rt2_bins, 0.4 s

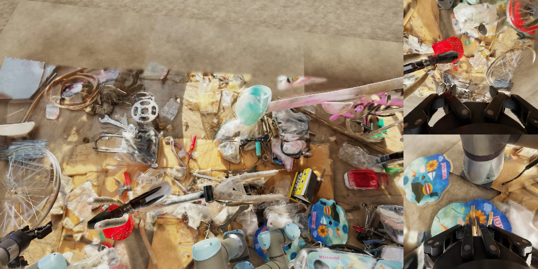R 74 -501 66, -25 18 -95, 87 47 -14, 12. L 381 513 568, 45 -3 -89, 3 100 -2, 87. Camera 235 -127 1615, 37 -7 -93, -19 -98 0

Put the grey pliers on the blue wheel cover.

0 130 82 123 113 104 65 254 128 128 128 128 128 128 1
